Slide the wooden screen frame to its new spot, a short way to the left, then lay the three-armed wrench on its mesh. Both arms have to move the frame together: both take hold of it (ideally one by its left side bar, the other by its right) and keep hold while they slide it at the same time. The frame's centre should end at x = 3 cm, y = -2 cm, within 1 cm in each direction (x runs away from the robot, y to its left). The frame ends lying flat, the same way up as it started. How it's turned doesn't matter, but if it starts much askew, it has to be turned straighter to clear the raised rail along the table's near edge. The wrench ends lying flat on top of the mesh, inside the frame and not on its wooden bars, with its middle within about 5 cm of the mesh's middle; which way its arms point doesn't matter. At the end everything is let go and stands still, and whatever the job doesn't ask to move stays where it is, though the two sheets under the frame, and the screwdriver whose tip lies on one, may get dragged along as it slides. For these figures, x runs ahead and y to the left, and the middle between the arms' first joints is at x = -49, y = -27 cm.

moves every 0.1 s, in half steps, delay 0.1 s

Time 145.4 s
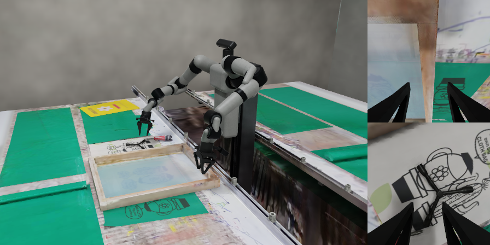C520 R439689710485591462401488510040e495632795 L518681586481598494535501406050e581582623

R482512515495522496500
R485512512496518494500
R481506512495520496500
R477508517497522497500
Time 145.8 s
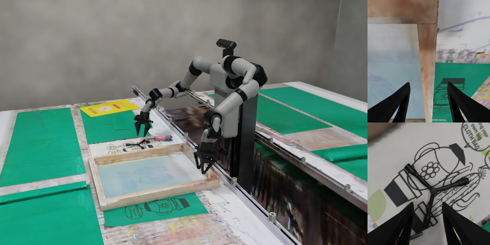C520 R435690712483590460404493527040e497638793 L518681586481598494535501406050e581582623

R485510512498516495500
R489506507499510497500
R486502510498510499500
R485504512498512499500
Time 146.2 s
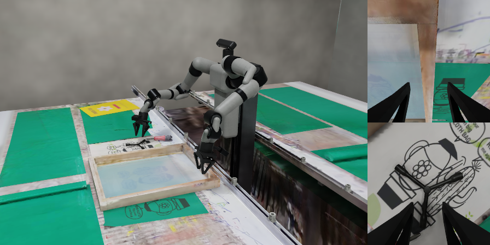C520 R433691713482590460406497535040e499641792 L518682586481598494535501406050e581582623

R486506514499514497500
R490508511499514497500
R490506509498510499500
R494504506
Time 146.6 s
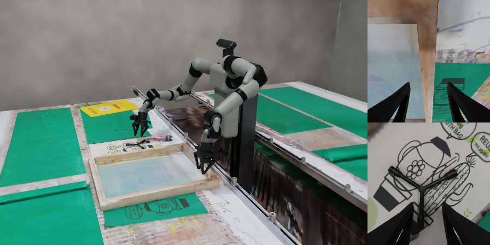C520 R432692715480589459409499542040e500643790 L518682586481598494535501406050e581582623

R494502506
R494500506
R494500506
R494500506
R494500506
R494500506
R494502504
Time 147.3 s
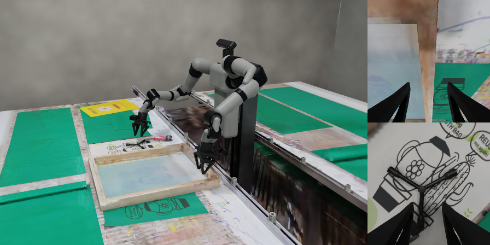C520 R431692715480589459410499543040e500644790 L518682586481598494535501406050e581582623

R497502503
hold
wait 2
R508512494502502501500
R519526490502506501500
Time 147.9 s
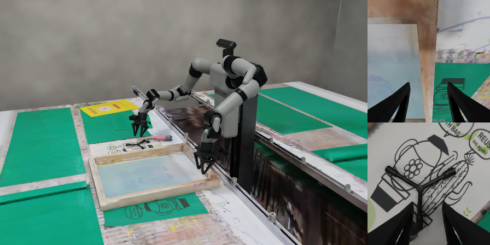C520 R431692715479589460410498544040e500645790 L518682586481598494535501406050e581582623

R524540487501506498500
R523546489499504497500
R511536493500502500490
R503530499499500502490
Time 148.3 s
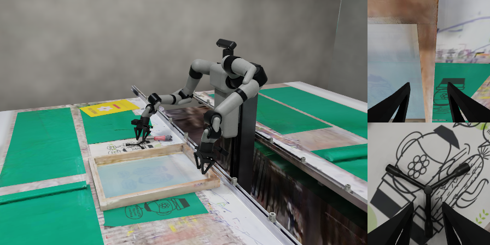C520 R435700714479590461412500548037e503649788 L518682586481598494535501406050e581582623

R499518497499500502495
R499510497
R499506497499500502470
R498502499499498502470
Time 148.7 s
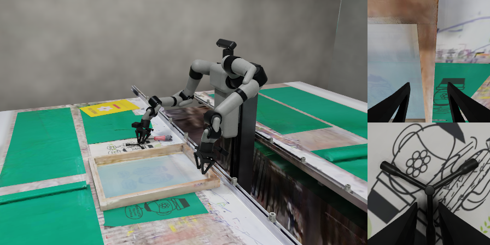C520 R435703714478589461412500548022e504651787 L518682586481598494535501406050e581582623

R498502499499498502485e497494503
R499502497499498502495
R500502500502498501495
R500502500502498501495
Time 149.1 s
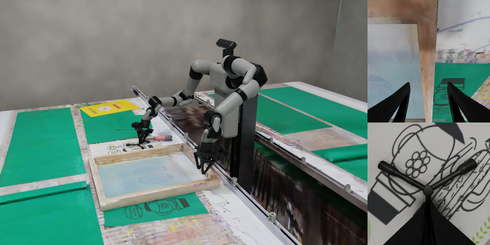C520 R435703714478589461412499548006e504651787 L518682586481598494535501406050e581582623

R502484501
R502466501
R502436501
R496412494
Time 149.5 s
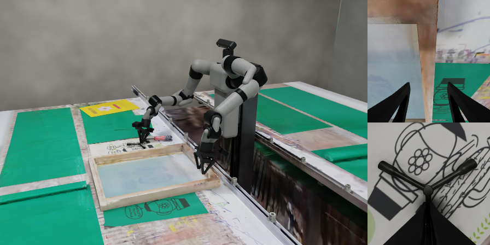C520 R436701714479590462412500548006e504650788 L518682586481598494535501406050e581582623

R491434495
R495472496
R505496498
R507500498
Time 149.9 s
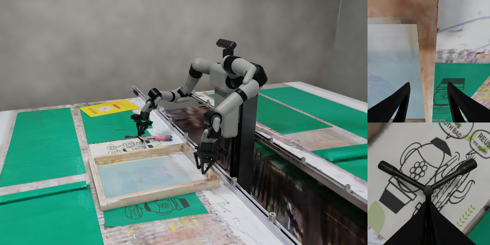C520 R434690713476589462413497548006e501647788 L518682586481598494535501406050e581582623

R507498498
R505498498
R505498498
R506498496
R508498496
R505498498
R505498498
R506498496
R508498496
R505498498
R505498498
R506498496
R506498496
R506498496
R506498496
R505498498
R504498499
hold
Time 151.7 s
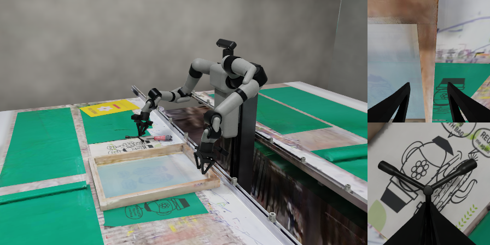C520 R434691714477589462412498548006e501647788 L518682586481598494535501406050e581582623

R503498497
R501498496
R501498496
R509490476498496499495
R514484454498492499495
R518480432498488499495
R510470425499488504495
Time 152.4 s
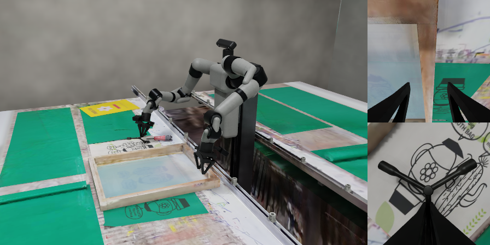C520 R438691708481590460411501545006e500646786 L518682586481598494535501406050e581582623

R506470430499490504495
R508476429499490504495
R508482431501492504495
R510484431501492504495
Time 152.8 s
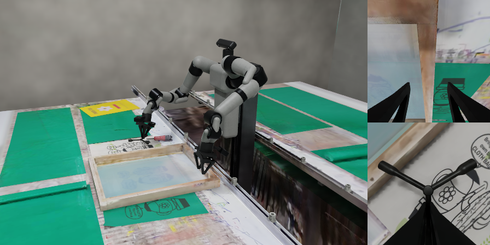C520 R442687694485590458407501537006e496645777 L518682586481598494535501406050e581582623

R508484429501490504495e476478453
R506486428501490504495e476474453
R507486426498490506495
R507484422495488507495
